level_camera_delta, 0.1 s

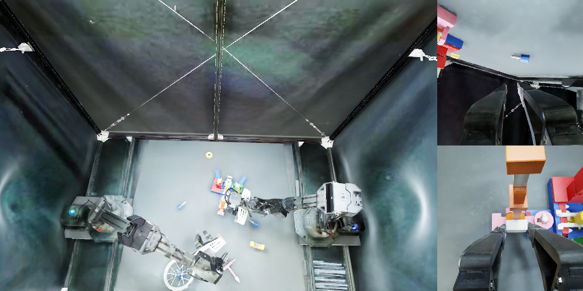R 70 1210 263, -71 68 17, 25 1 97, 23. L -46 1167 149, -29 61 73, -81 25 -53, 13. Camera 1269, 2 90 43, 100 -3 0

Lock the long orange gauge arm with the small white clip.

R500500500500500500513 L500500500500500500501
